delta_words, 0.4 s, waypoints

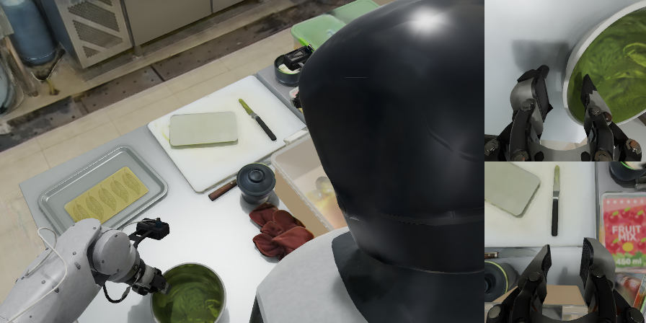R 148 772 786, -39 71 58, 83 0 56, 35. L -186 914 337, 29 95 7, 90 -25 -35, 35. Camera 969, 0 80 60, 100 0 0

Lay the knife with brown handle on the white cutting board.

R right 0 tipaway 0 open 1 L left 4 up 31 away 9 tipaway 0 open 1
